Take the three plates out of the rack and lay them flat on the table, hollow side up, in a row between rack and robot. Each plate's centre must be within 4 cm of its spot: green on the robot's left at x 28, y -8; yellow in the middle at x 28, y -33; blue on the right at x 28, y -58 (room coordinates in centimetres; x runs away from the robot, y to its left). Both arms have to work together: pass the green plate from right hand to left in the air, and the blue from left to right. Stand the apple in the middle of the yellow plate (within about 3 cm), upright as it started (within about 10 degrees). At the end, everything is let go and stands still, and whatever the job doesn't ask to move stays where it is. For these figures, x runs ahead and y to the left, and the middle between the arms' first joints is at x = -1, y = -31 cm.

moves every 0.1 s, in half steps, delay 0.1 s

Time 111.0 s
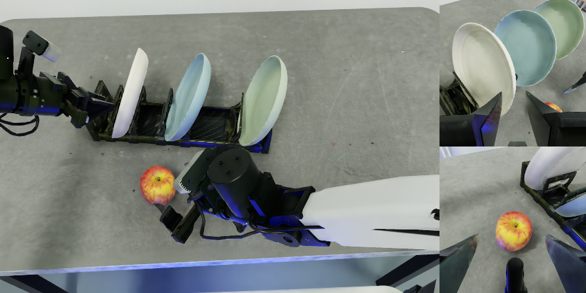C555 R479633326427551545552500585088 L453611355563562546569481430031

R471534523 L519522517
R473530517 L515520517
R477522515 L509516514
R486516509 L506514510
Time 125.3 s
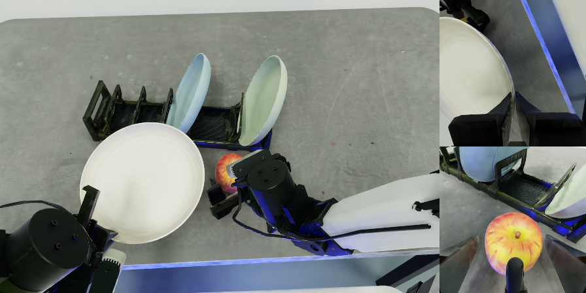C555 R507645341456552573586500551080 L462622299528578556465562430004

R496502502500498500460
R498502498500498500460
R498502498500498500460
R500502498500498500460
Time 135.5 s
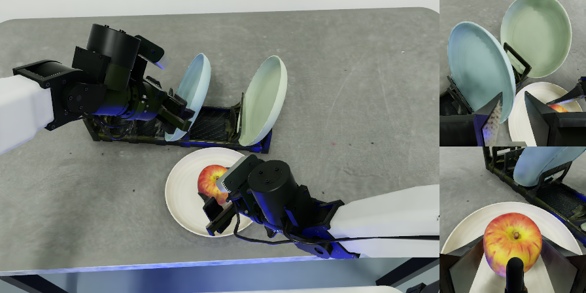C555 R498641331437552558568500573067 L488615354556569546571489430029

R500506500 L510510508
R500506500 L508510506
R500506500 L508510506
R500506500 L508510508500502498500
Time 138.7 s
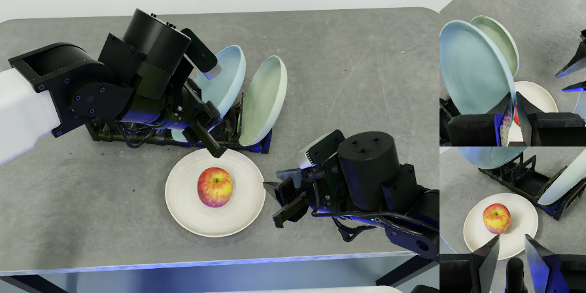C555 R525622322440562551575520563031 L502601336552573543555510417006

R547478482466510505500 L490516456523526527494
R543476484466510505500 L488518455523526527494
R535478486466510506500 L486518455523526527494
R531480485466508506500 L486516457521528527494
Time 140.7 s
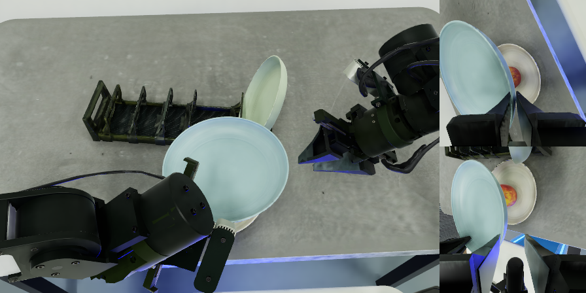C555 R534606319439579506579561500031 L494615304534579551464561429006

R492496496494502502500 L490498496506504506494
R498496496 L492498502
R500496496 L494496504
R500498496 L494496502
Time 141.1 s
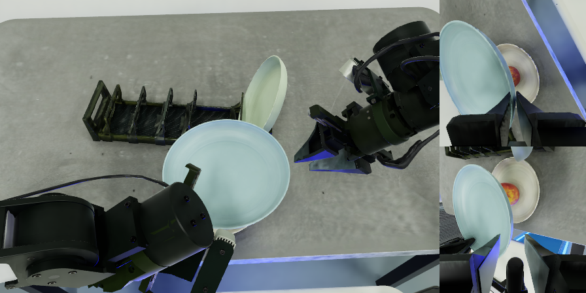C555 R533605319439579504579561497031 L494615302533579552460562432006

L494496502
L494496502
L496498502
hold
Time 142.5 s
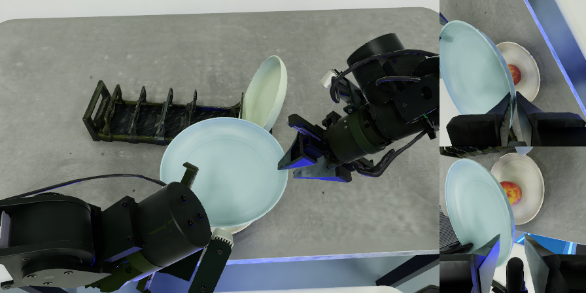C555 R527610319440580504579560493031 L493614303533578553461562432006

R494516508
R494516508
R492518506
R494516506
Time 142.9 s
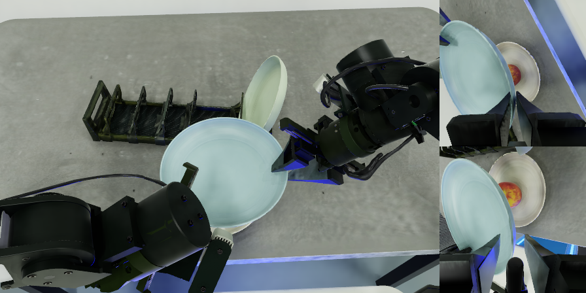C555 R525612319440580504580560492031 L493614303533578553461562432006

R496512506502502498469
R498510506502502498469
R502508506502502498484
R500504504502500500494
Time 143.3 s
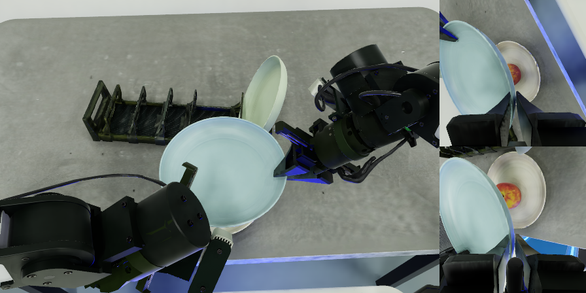C555 R524614319440580505580560492006 L493614303532578553461562432006

R500504504502500498494
R500504504502500498494
R502504504
R502504504
R502504504
hold
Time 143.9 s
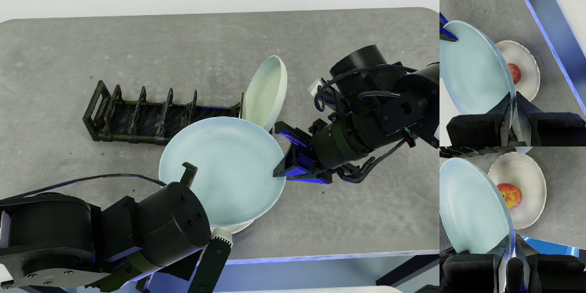C555 R524614319440580505580560492006 L493615303532578553461562432006

hold
hold
L502496500500500500524
L500496498500500500524
L498492496500500500517
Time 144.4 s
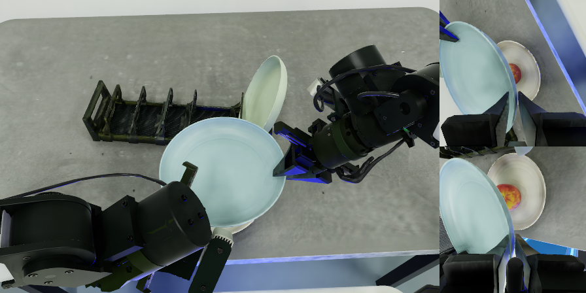C555 R525615320442581506581559493006 L493614303533578553461563432020

R494494496 L492494494
R494494496 L487484487
R496494498 L481476483
R520500499 L467464477500498506500
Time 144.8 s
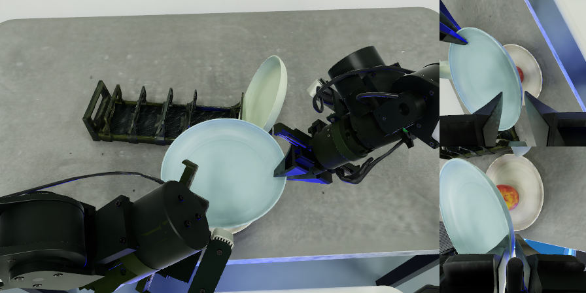C555 R525615320442581506581559493006 L494610301535577553462563433029

R542506502 L457458472500498506500
R562514491500506500494 L445472476498498508500
R569516481500508500494 L437490481498496508500
R563512479498506500494 L439500483498496508500
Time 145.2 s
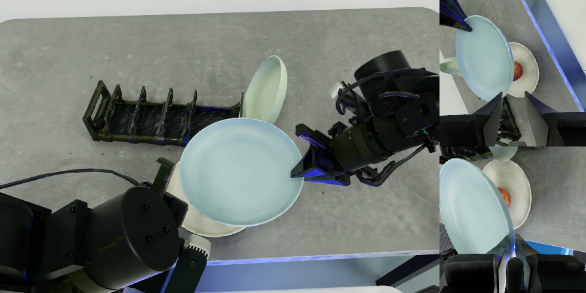C555 R533616320441580508580559490006 L488602297536577553462564433029

R559514477498508500494 L450506488500498508500
R563516473500512502494 L458510492500498508500
R567516469500514502494 L460508494500498506500
R567520479500514502494 L470508495500498506500
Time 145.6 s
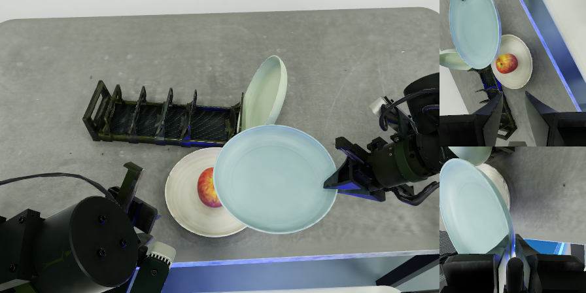C555 R547619316442581514579559482006 L481601295535577553462564433029

R565522485500514502494 L480508497498498506500
R566524491500514502494 L486510499498498508500
R562526501500514502494 L488510499498498506500
R560530513500514504494 L488508499500498506500
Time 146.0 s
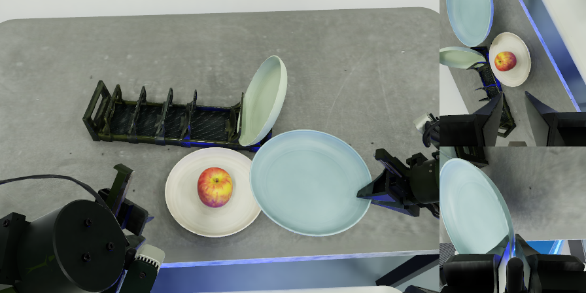C555 R561624315445581521576559472006 L479601294535577553462564433029

R557530521502514504494 L490508500
R553532528504512502494 L492506500
R548534536504512502494 L494504500
R548536540502512504494 L496502500
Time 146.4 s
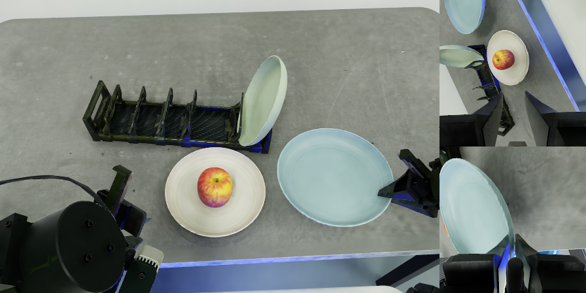C555 R572630320447580527572559465006 L478602294533578553461563432029

R538540536502512504494
R527540527502508502494
R519534521502506502494
R513530517502506504494
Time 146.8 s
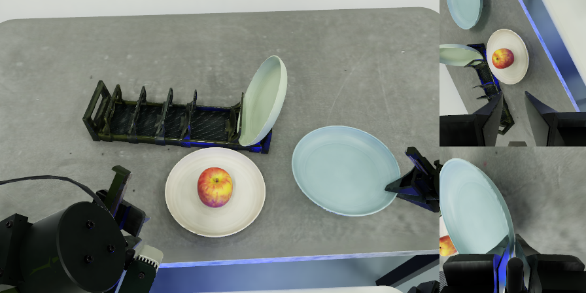C555 R580638326449580531570560461006 L477602294533578553461562432029

R507520512502506504494
R502516506
R498516504
R496516500
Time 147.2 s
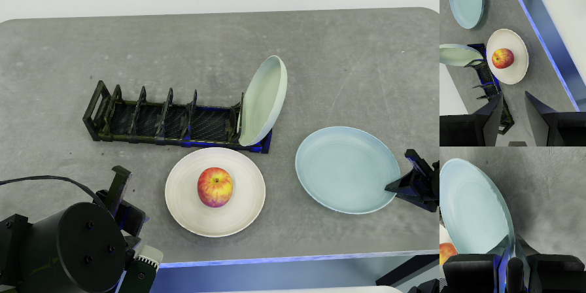C555 R582643328449580533569560460006 L477602294533578553461562432029

R496514500
R496514502
R496514502
R496512500
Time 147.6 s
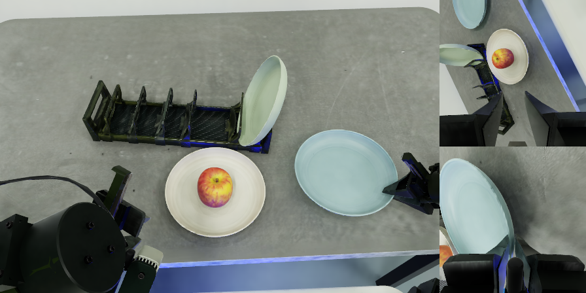C555 R583646329450580533569560459006 L477602294533578553461562432029

R494506500
R494502498
R494500498
R492500498
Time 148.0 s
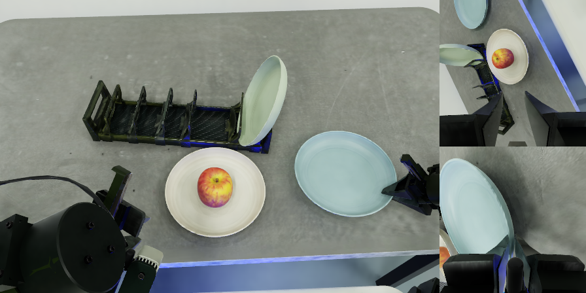C555 R583647329450580533569560459006 L477602294533578553461562432029

R492500498
R492498496
R494498498
R496500498
hold
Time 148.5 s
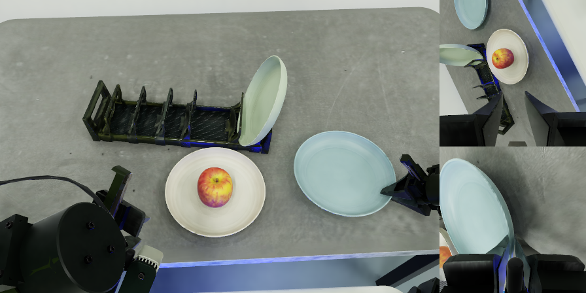C555 R582647329449579533568561459006 L477602294533578553461562432029

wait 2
R500508500498500502494
R500516500
R502518500500500502494
R502514502
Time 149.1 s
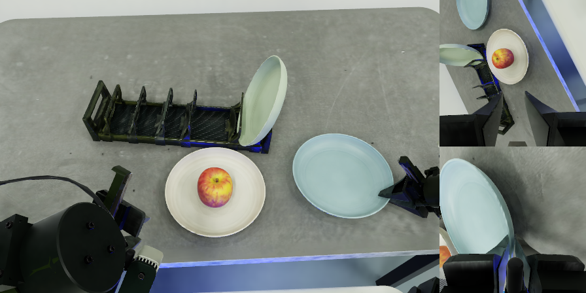C555 R582649328447579531566562457006 L477602294533578553461562432029

R502504504502500502516
R502498504502500500516
R506494500502498498512
R510492496
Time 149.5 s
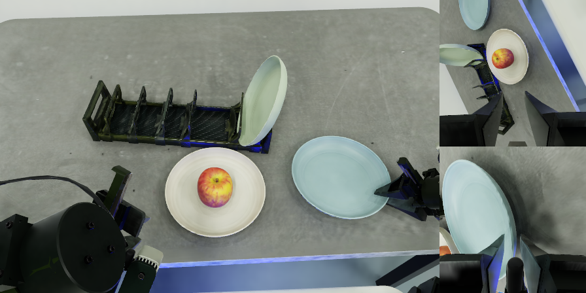C555 R581650329445577532565564458020 L477602294533578553461562432029

R519476489
R525462483
R519438483500498490500
R509424480501498482500
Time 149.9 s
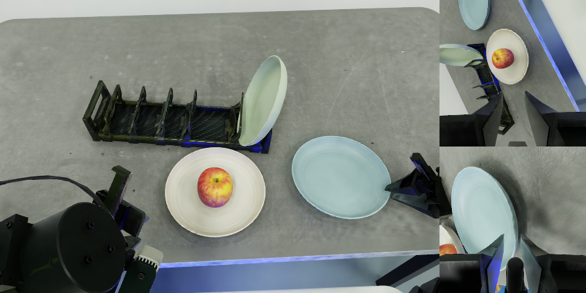C555 R584643328446577534565564459021 L477602294533578553461562432029

R484430491503496470509
R462446502504496464509
R451458512504500460505
R453464518506504458500
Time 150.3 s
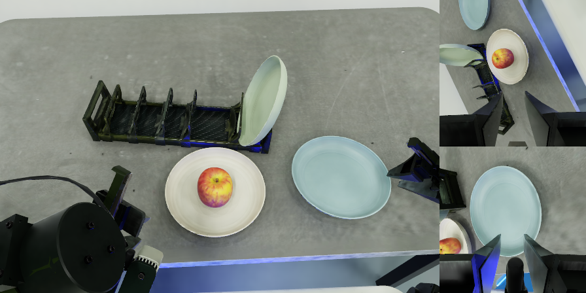C555 R578629327458583536577553466029 L477602294533578553461562432029

R457466524508508458500
R463466528512508458500
R485476523509510470500
R485474525509510468500
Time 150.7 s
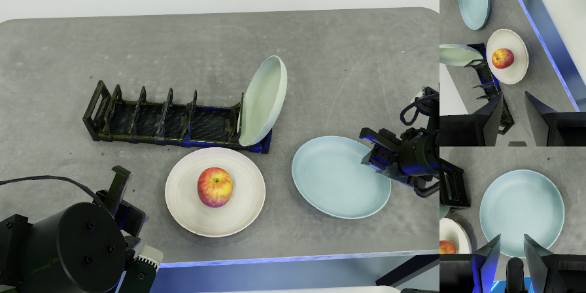C555 R567623330476589540588537470029 L477602294533578553461562432029

R471468531512508462500
R483474525511506470500
R485476527511510470500
R469470533514506463500
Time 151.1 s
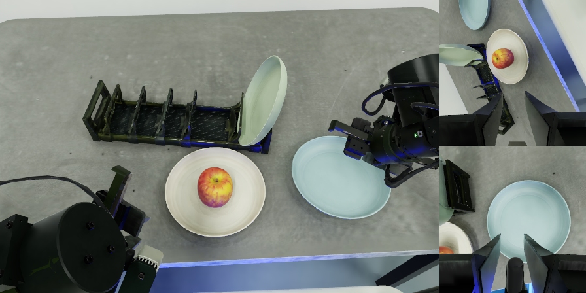C555 R559619334491590544593523472029 L477602294533578553461562432029

R479474527513506473500
R483474527513508471500
R470468535514506463500
R481474529513506471500
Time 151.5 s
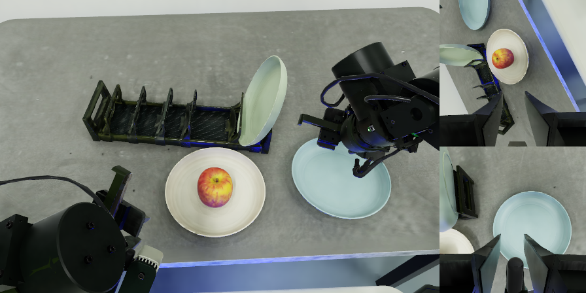C555 R551615338506588548596508475029 L477602294533578553461562432029

R483474529513508471500
R470466535516506463500
R479474529513504471500
R483474529513506469500
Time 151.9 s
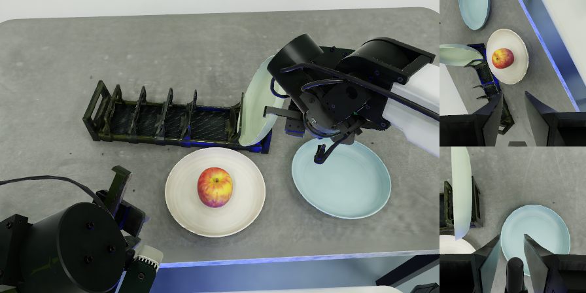C555 R543611343520583552597492475029 L477602294533578553461562432029

R468466539518504463500
R477474531515502471500
R481476529513504471500
R472466537517504467500
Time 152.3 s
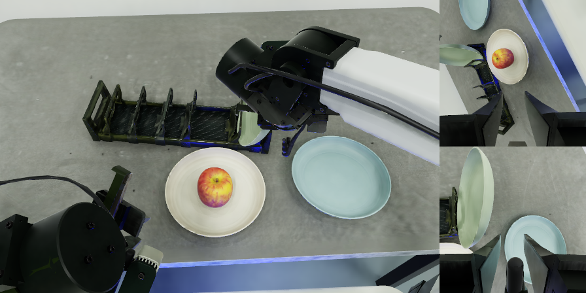C555 R536608347533576556594477476029 L477602294533578553461562432029

R475474533515502471500
R487478527513502473500
R489474530515502475500
R487480529513500477500
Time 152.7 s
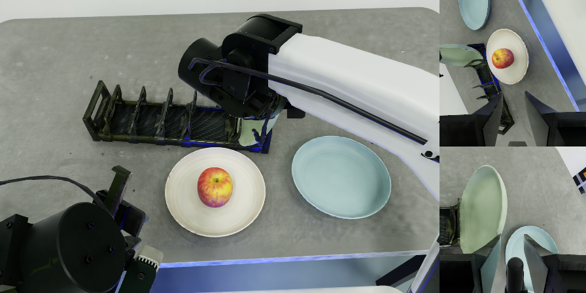C555 R529606352544568559590464474029 L477602294533578553461562432029

R489482524511500478500
R497482520511502482500
R503488518511502486500
R509490520511502488500
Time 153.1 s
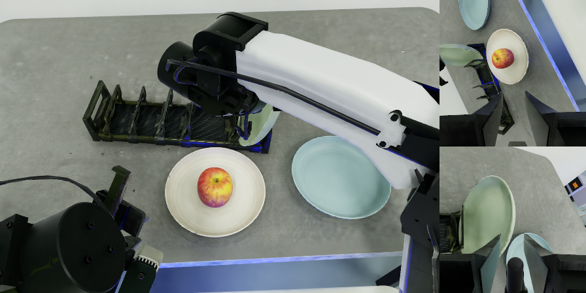C555 R526605355549563561587458474029 L477602294533578553461562432029

R509492524511500488500
R507492526511500488500
R507494526511500488500
R505492520508500490500
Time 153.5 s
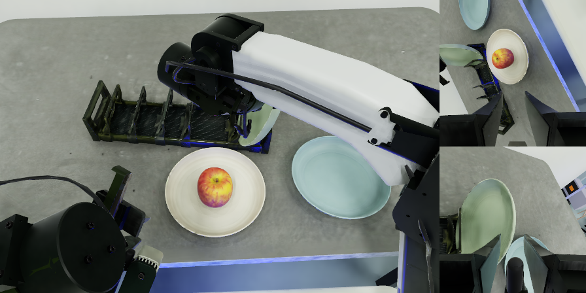C555 R526605357550560562586455474029 L477602294533578553461562432029

R505490514508500492500
R505488512508502492500
R506488510508502492500
R508490510508502492500
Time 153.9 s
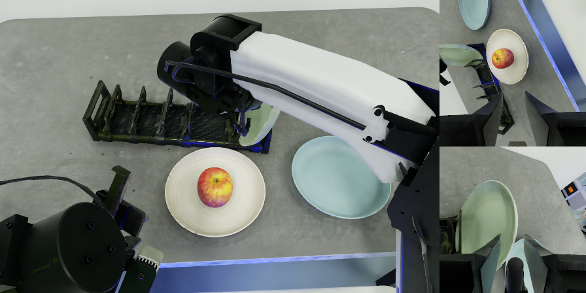C555 R526606359551560562585455474029 L477602294533578553461562432029

R508488510508502492500
R506492506506500494500
R504496504
hold
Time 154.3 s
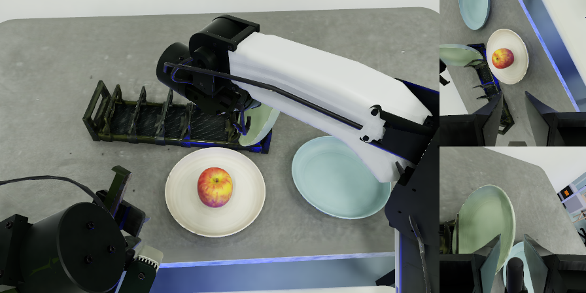C555 R527605360553556564584453472029 L477602294533578553461562432029

hold
hold
hold
hold
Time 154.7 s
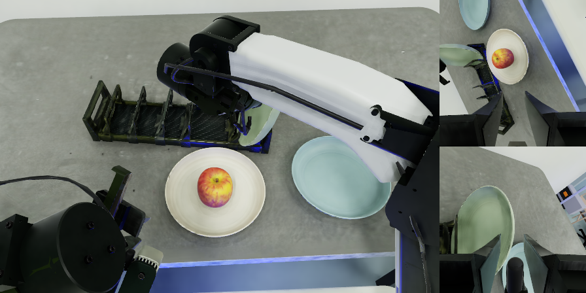C555 R527604360553556564583453472029 L477602294533578553461562432029

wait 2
R508504508500502502500
R513508519
R517514525
R515516523
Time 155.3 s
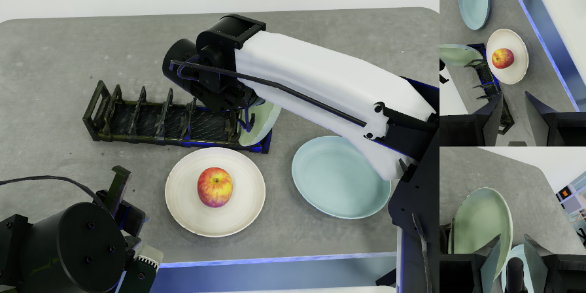C555 R529605362554555564583453471029 L477602294533578553461562432029

R511516519
R507512514
R504510510
R504510510
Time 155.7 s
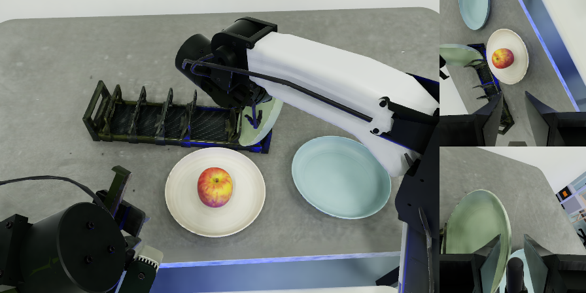C555 R532607366554555564583453471029 L477602294533578553461562432029

R504512508
R504512508
R502510508
R500508506498500504471
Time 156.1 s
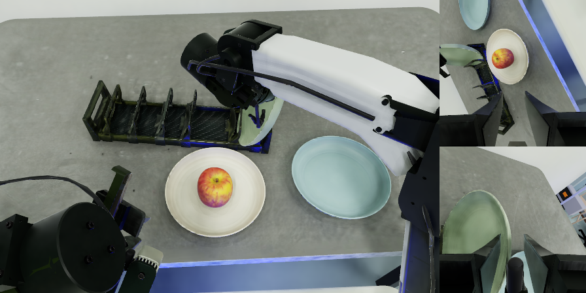C555 R534609367554555564583452471029 L477602294533578553461562432029

R498508504498500504471
R496508502498500504485
R496506502500500504495
R496504500500500502495
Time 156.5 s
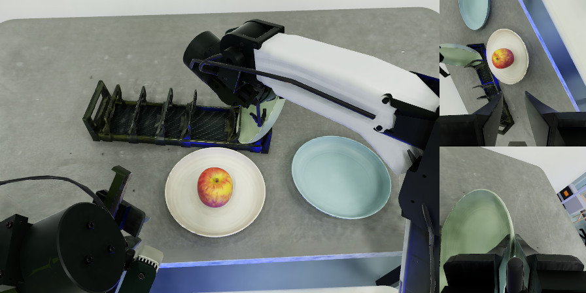C555 R534610368554556563583453471006 L477602294533578553461562432029

R496504500500500502495
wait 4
R504482494
R511462486
R519438479
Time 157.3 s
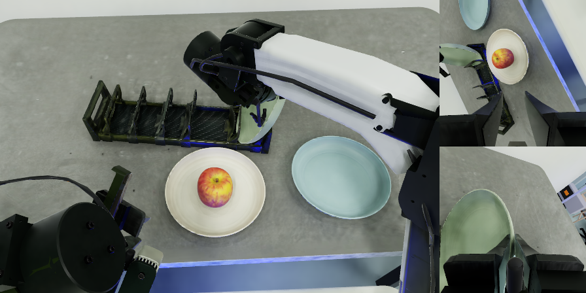C555 R534609367554556563583453471005 L477602294533578553461562432029

R525426475
R523434477
R523438471500498502495
R524438463500498506495
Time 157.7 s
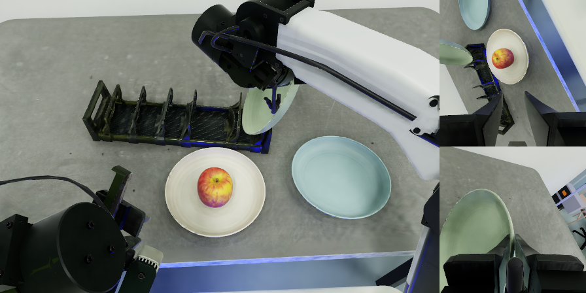C555 R538597364552557563584455470005 L477602294533578553461562432029

R522440463500498508495
R512474460499496518495
R502508458499494530495
R492526458500494538495
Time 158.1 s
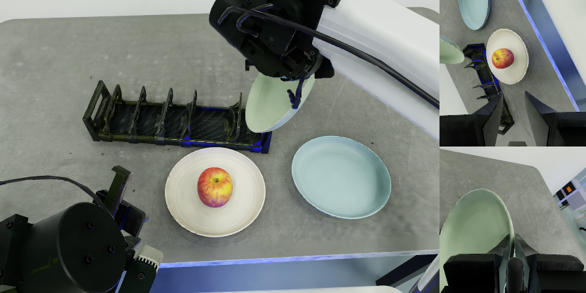C555 R541589356545562564589464472005 L477602294533578553461562432029

R486528461504494540495
R484530463504494540495
R482528465504494542495
R480530465504494542495 L504502506500502500500
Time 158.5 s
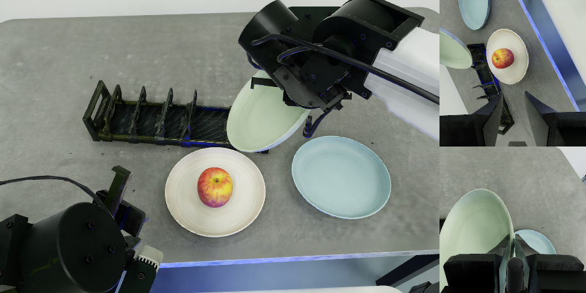C555 R540596348526572565596487475005 L477602294533578553461562432029

R478530465504494542495 L508506510
R476530465504494542495 L515508515500506500500
R473530467504494544495 L521510519500510500500
R469530467504494544495 L525510523500512498500
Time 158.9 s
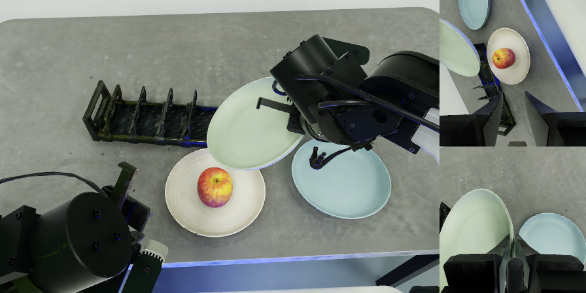C555 R537603340505575566597513478005 L478604297533578553459562433029

R467530467504494544495 L525510523500512498500
R465528466504494544495 L525510523500512498500
R467524471504494540495 L525510521500512500500
R475512481505494528495 L519506515500508498500
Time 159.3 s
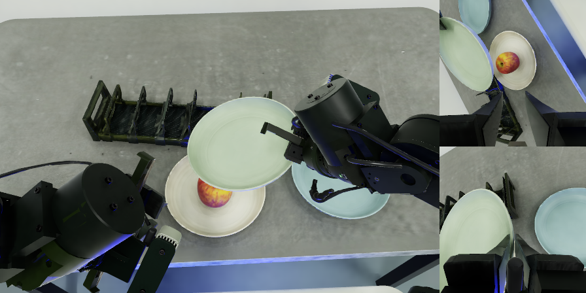C555 R533612332483574565591538481005 L482606301536578551456563436029

R477504487505496524495 L516504511500508498500
R479504487505496522495 L514502511500506498500
R481506485505496522495 L514504511500506500500
R482502489505498518495 L512504509
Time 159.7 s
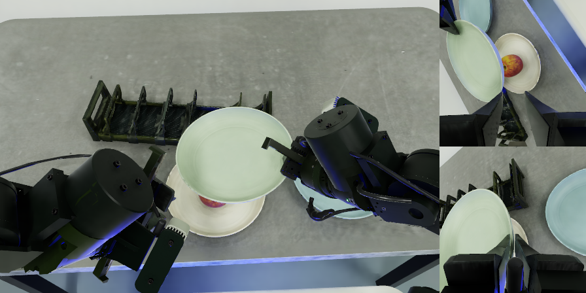C555 R529616329471570565585550483005 L484607304537578550453563437029

R486496495505498514495 L510502506
R488496495505498512495 L508500504498504498500
R488496493503498512495 L508500504
R486498493503498512495 L510502504500504498500
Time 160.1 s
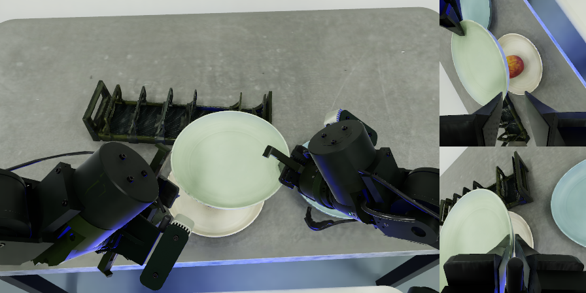C555 R528618327466568565581556484005 L485608305538578549452562438029

R486498493503496514495 L510500506
R488496495504498510495 L508500504
R492490500506498508495 L506500502
R496488504506498504495 L504500500
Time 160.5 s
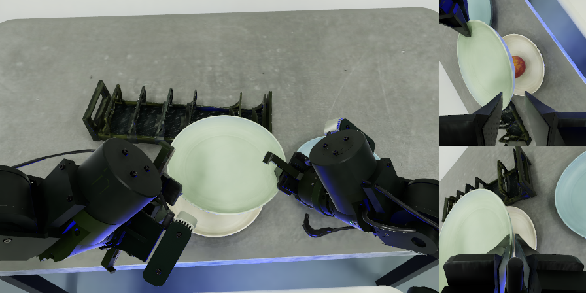C555 R526619325462566565578561484005 L486608306538578550452562439029

R496488504
R496488502
R496488502
R498490504
